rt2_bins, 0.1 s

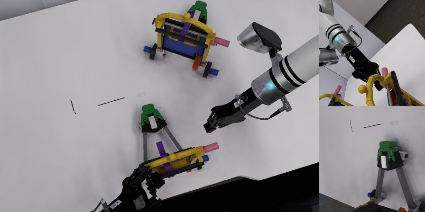R 299 -97 171, -15 70 -70, -8 -72 -69, 0. L 220 39 214, 41 -84 -36, -70 -3 -72, 9. Camera 163 50 978, 25 -7 -97, -27 -96 0

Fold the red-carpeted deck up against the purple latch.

0 119 113 131 119 128 118 255 128 128 128 128 128 128 255
